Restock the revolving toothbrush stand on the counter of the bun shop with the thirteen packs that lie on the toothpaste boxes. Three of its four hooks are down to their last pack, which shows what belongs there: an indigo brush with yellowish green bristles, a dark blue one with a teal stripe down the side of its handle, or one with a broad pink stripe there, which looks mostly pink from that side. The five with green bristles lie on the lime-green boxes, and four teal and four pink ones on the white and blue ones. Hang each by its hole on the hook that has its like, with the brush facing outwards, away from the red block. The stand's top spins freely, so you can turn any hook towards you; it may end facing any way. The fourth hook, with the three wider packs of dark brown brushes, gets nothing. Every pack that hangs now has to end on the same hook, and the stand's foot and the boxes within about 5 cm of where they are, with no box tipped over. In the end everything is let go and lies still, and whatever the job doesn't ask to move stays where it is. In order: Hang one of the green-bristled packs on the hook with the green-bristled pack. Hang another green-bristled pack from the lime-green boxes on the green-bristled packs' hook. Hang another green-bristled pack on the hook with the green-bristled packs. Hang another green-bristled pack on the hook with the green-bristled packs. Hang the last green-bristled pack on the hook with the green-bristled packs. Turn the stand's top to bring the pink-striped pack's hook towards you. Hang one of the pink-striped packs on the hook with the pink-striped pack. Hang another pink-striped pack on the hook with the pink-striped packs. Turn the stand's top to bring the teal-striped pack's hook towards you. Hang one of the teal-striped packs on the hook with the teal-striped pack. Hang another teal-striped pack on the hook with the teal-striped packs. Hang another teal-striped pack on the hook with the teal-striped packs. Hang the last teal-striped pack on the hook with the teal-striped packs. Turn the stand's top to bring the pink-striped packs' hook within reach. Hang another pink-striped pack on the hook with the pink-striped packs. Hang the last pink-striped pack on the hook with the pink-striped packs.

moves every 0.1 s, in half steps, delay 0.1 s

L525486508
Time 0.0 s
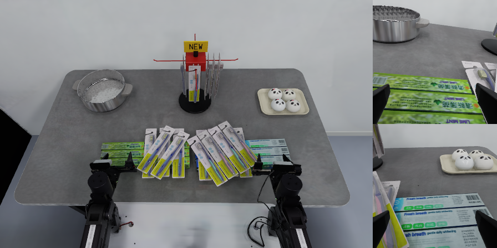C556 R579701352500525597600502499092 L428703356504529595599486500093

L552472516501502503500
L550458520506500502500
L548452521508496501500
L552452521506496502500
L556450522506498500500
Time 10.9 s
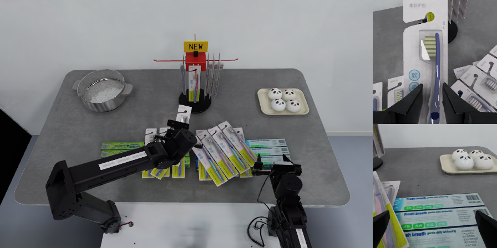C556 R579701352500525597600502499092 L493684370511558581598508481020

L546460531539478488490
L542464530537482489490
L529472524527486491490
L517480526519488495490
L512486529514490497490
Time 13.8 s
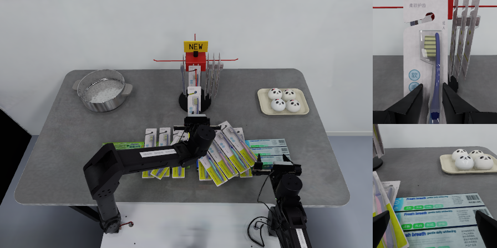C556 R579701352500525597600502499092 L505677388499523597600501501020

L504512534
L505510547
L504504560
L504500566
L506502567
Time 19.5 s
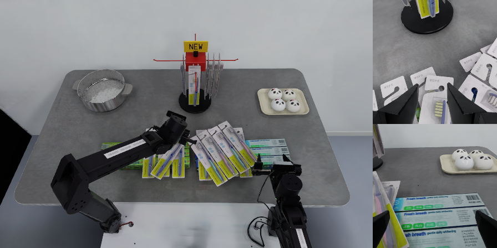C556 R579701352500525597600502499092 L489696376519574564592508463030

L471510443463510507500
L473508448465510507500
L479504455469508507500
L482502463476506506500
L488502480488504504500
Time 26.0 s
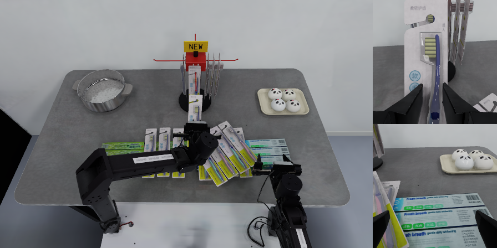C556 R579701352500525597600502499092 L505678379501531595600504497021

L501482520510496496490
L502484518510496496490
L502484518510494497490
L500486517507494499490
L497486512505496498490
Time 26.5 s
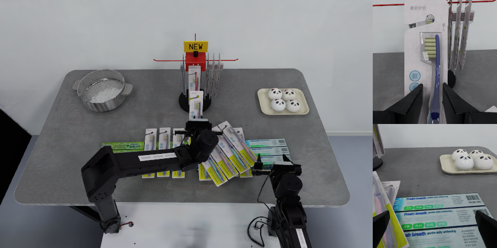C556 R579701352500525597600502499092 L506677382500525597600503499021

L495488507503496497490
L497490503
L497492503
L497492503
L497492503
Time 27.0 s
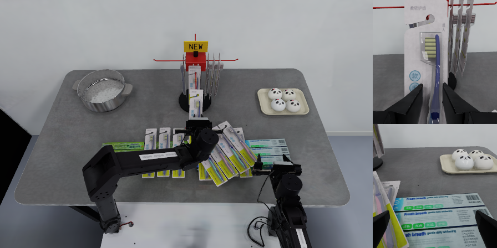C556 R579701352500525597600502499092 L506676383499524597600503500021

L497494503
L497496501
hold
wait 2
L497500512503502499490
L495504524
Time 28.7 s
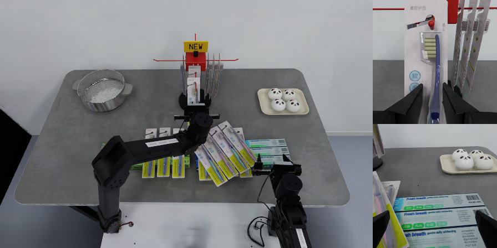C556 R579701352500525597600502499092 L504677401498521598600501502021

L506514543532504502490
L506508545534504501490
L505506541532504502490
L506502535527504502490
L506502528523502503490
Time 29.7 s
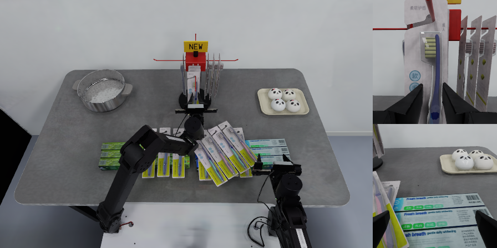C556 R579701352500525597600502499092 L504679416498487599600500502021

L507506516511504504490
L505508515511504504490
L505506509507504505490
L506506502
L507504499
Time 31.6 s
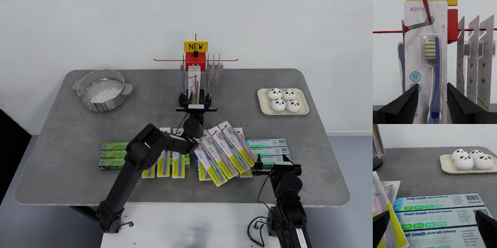C556 R579701352500525597600502499092 L505680419500479598600501500030

hold
hold
L497502469494498500500
L494504439487498499500
L496494445491500496500
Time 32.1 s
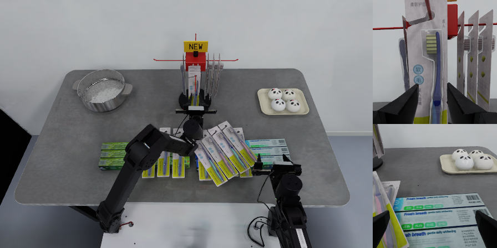C556 R579701352500525597600502499092 L505682416500483598600503500030

L490494466481498494500
L480506479465496495500
L479508477458496496500
L482516476456498497500
L478524470454498497500
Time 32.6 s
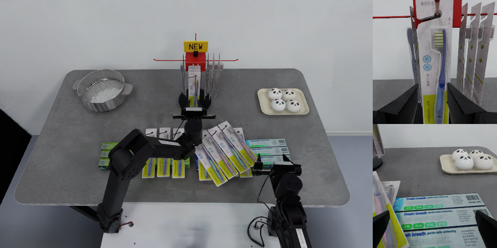C556 R579701352500525597600502499092 L502682408500505600600502500030

L475524466454498497500
L472522461454498497500
L469522458454498497500
L465522452456496497500
L464522451456496497500
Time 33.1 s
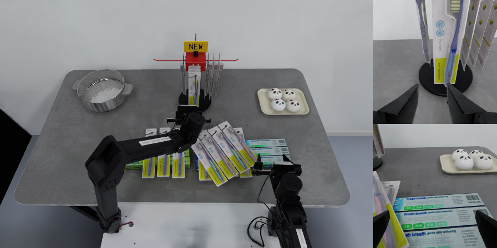C556 R579701352500525597600502499092 L496689399499541591600502500030

L462522448456496497500
L459520445457496496500
L456522442457496496500
L457520440456496497500
L456520437456496497500
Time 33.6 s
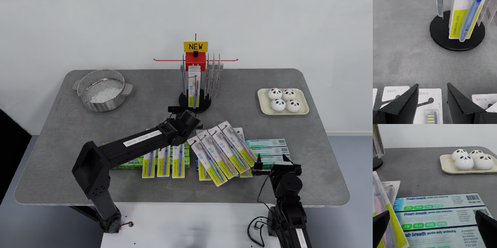C556 R579701352500525597600502499092 L488696386498571571600502501030

L455520435458496498500
L469510460473498498500
L472508463477498497500
L472506463477498497500
L471506460477496497500
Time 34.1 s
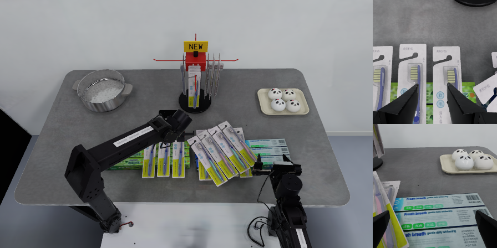C556 R579701352500525597600502499092 L479702374498588548600502502030

L481502473486496499500
L485506483490498498500
L487512489492498499500
L487512490494498500500
L490508494496498499500
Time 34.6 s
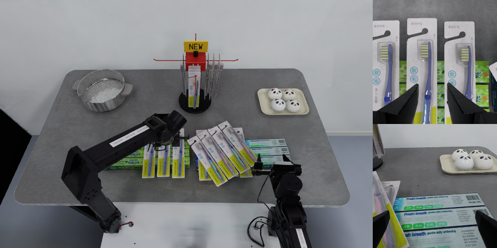C556 R579701352500525597600502499092 L475706368497593535600502503030

L490506494496498499500
L491502494496500499500
L493502497496500499500
L491504496
L493502497498500499500
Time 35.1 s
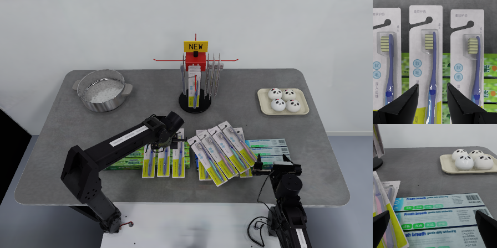C556 R579701352500525597600502499092 L473709366498595530600501503030

L497496501
L499490504
L499490504
L499492504
L499494502
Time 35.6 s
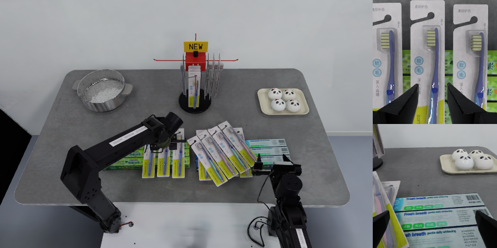C556 R579701352500525597600502499092 L473710365498596529600501503030

L499494502
L499496502
hold
hold
hold
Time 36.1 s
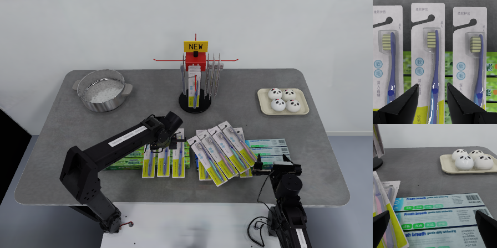C556 R579701352500525597600502499092 L473709365498596530600501503030

L500516506
L500530511
L499536513
L502528512
L502522512
L503522510
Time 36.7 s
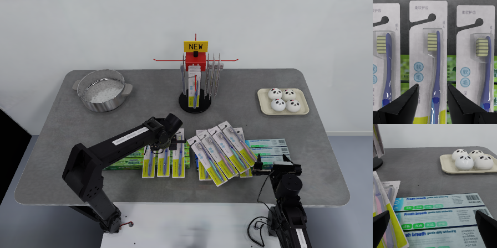C556 R579701352500525597600502499092 L472714367498595530600501504030

L501522507
L502520505
L501518507
L501518507
L502516505
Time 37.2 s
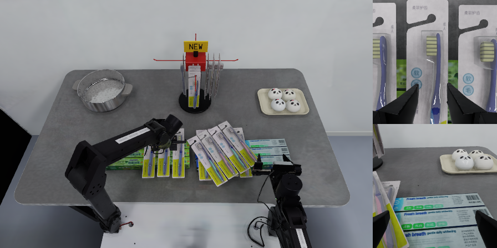C556 R579701352500525597600502499092 L472718369498595530600501504030

L502512501
L502506501
L503506499498500499470
L503504499498500499470
L503504499498500499480
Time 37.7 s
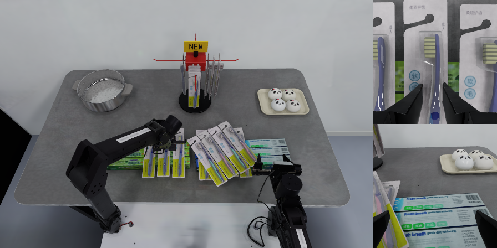C556 R579701352500525597600502499092 L472719369497595530600502504020

L503504499501500498480
L502502501501500498480
hold
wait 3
L503466497506502500490
L506434491513504501490
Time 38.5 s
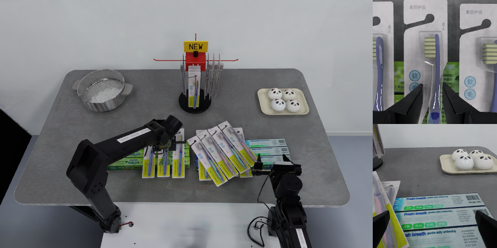C556 R579701352500525597600502499092 L473718369498595531600501503020

L507426483526508504490
L502440479536510508490
L504448478539508509490
L509444484542508508490
L514438486543506506490
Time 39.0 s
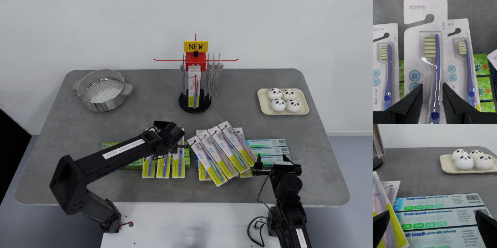C556 R579701352500525597600502499092 L476704364500586551600503494020

L518434488543504504490
L523430490544502503490
L527426491547500501490
L534426501546498499490
L540426507546496497490
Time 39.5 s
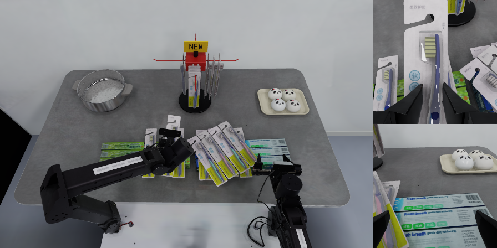C556 R579701352500525597600502499092 L484689361503564576599508490020

L549430522545494494490
L558434532545492494490
L557450546540490492490
L553464551533492492490
L545474550526492493490
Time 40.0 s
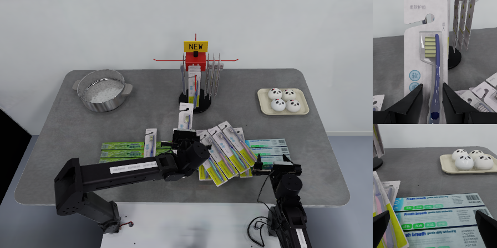C556 R579701352500525597600502499092 L497677368503537593600506495020

L528478533519494497490
L515488532512494498490
L509494536507496499490
L507500535504496500490
L509498527504498500490
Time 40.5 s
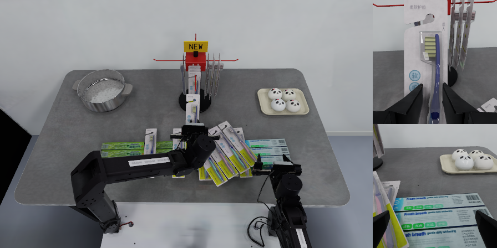C556 R579701352500525597600502499092 L503675377501527596600503499020

L506498522
L505498519504498500490
L506500517
L507500516
L505498515
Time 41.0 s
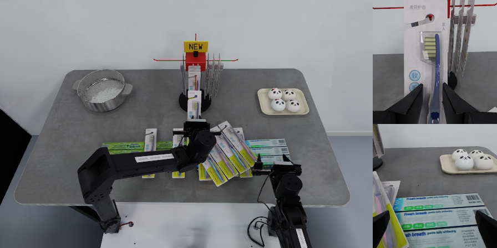C556 R579701352500525597600502499092 L505675381500524597600502499020

L503500514503500499490
L503500510
L500500504
hold
hold
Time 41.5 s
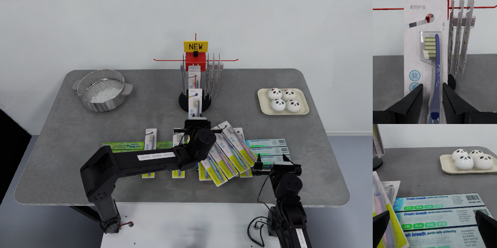C556 R579701352500525597600502499092 L506675384501523597600501499020

hold
L496500499
L494500498
L494498498
L496496499
L498494499
L498496499
L498496499
L498496499
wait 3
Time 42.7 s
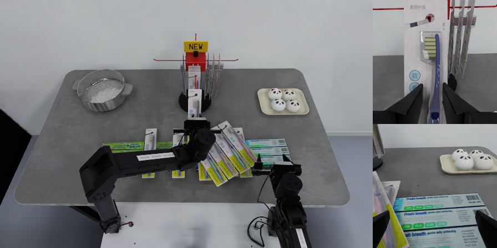C556 R579701352500525597600502499092 L505675383500523597600502499020

hold
L499502513
L499504525
L498508532
L503512529
L504514532
L505516536
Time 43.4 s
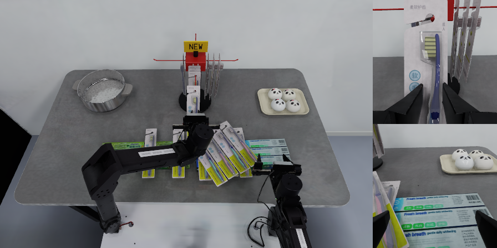C556 R579701352500525597600502499092 L504676389499523597600502501020

L505512541
L506508543
L506510545513504499490
L505516547524504499490
L507514548532504500490
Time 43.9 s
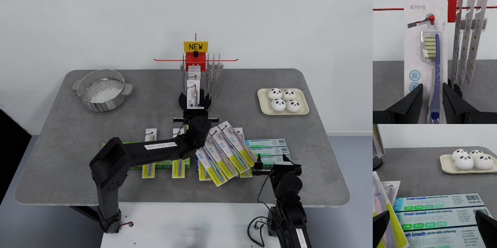C556 R579701352500525597600502499092 L504678399499519598600501500021

L505506547535502499490
L505504543532502500490
L505502536528502500490
L505502530523504501490
L504500517514504501490
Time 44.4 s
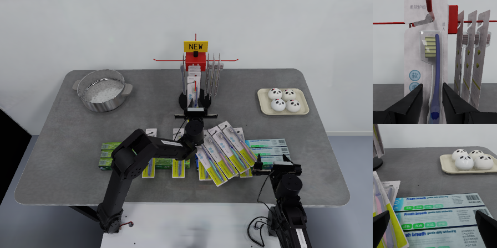C556 R579701352500525597600502499092 L504680409499495600600501501021

L503502514511504500490
L505504515511504500490
L504510517510502502490
L504508517510502502490
L505506515510502502490
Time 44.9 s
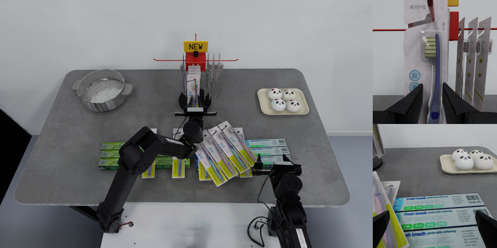C556 R579701352500525597600502499092 L504679412500486599600500500021

L504508517510502502490
L504508510507504503490
L505508504
L504508500
L504510501
